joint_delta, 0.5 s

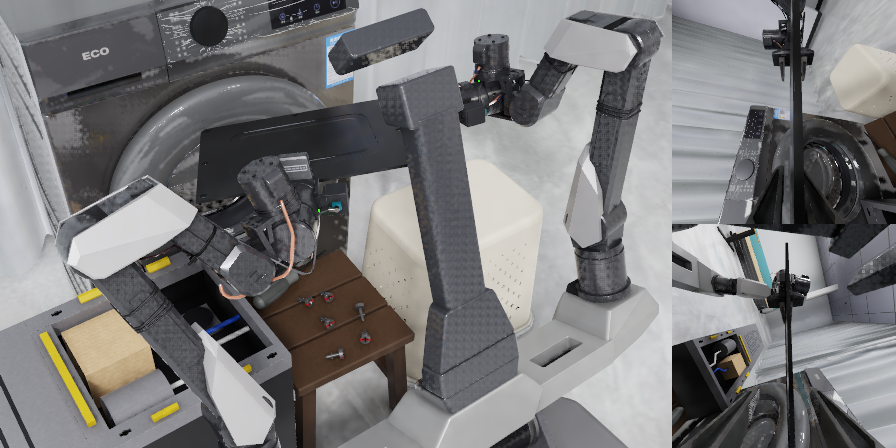R joints 15 73 -22 -59 64 -89, 261 -127 705, 20 98 -3, 28 -3 96, 42. L joints -92 70 -15 -68 56 107, 211 100 735, 80 -57 -20, -24 0 -97, 5. Camera -581 575 1467, 61 -42 -67, -56 -83 0

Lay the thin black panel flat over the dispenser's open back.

R639534428577368456496 L500500500500500500495
